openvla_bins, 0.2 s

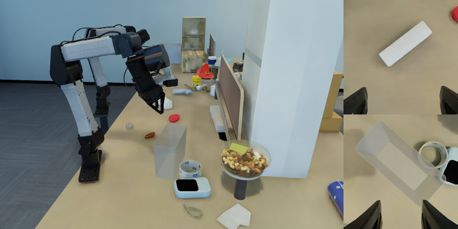R -48 -23 866, 35 75 56, 45 39 -81, 42. L -147 -295 1551, 48 84 24, -16 36 -92, 73. Camera 577, 0 -92 -39

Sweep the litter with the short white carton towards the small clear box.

126 139 129 129 105 115 108 134 144 141 126 156 136 186
